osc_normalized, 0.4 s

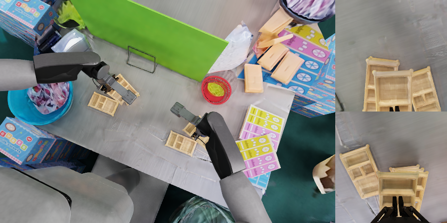R 359 -241 85, 0 0 -100, 95 -32 0, 2. L 399 181 85, 1 1 -100, -96 28 -1, 2. Camera 232 -151 1071, 16 7 -99, 38 -92 0

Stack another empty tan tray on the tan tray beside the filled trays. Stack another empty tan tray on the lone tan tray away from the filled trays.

[-0.357, 0.304, -0.152, 0.006, -0.003, 0.444, 1.00, -0.390, 0.247, -0.157, 0.002, 0.002, 0.385, 1.00]
